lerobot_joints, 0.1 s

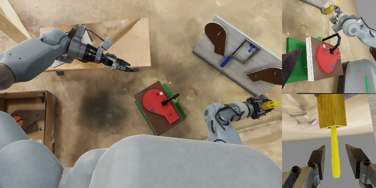R joints -72 78 17 71 -145 -28 -69, 332 -505 106, 30 -89 -34, 95 31 4, 34. L joints 11 -41 65 -63 -82 22 68, 391 107 248, -13 -94 -31, -49 -21 85, 100. Camera 103 41 1190, 20 2 -98, 11 -99 0
{"right_j1.pos": -71.8, "right_j2.pos": 77.7, "right_j3.pos": 17.5, "right_j4.pos": 71.2, "right_j5.pos": -144.8, "right_j6.pos": -28.0, "right_j7.pos": -69.3, "right_grip.pos": 33, "left_j1.pos": 10.9, "left_j2.pos": -40.7, "left_j3.pos": 64.8, "left_j4.pos": -62.9, "left_j5.pos": -82.1, "left_j6.pos": 22.4, "left_j7.pos": 68.5, "left_grip.pos": 99}

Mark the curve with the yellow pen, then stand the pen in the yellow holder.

{"right_j1.pos": -73.2, "right_j2.pos": 78.8, "right_j3.pos": 16.5, "right_j4.pos": 74.1, "right_j5.pos": -147.0, "right_j6.pos": -27.4, "right_j7.pos": -71.9, "right_grip.pos": 34, "left_j1.pos": 10.9, "left_j2.pos": -40.7, "left_j3.pos": 64.8, "left_j4.pos": -62.9, "left_j5.pos": -82.1, "left_j6.pos": 22.4, "left_j7.pos": 68.5, "left_grip.pos": 99}
